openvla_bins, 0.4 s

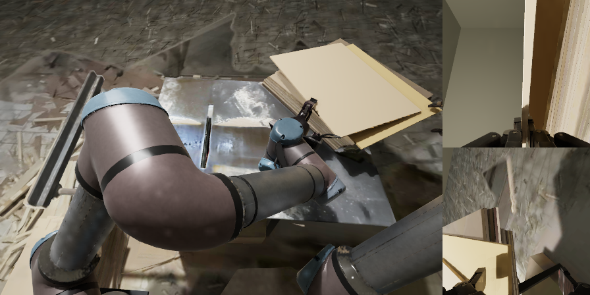R 750 -105 814, -25 -16 95, 30 92 24, 88. L 316 -154 791, 56 -71 43, 3 53 85, 9. Camera 759, -3 -54 -84

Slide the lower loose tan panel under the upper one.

127 123 127 139 85 107 255 128 128 128 128 128 128 1
